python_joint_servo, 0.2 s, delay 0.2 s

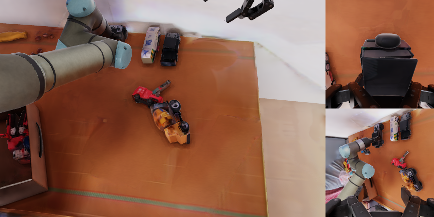R joints 86 -87 83 -84 -45 182, 527 -98 424, 3 71 -71, -10 -70 -71, 75. L joints 69 -52 88 -149 -84 -12, 779 264 60, 40 -3 -92, 11 99 1, 77. Camera -7 -16 856, 52 7 -85, 4 -100 -5
right.servo_j([1.496, -1.526, 1.451, -1.472, -0.778, 3.185])
right.gripper.move(0.075)
left.servo_j([1.212, -0.905, 1.537, -2.604, -1.468, -0.216])
left.gripper.move(0.077)

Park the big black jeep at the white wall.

left.servo_j([1.213, -0.894, 1.534, -2.611, -1.468, -0.216])
left.gripper.move(0.036)
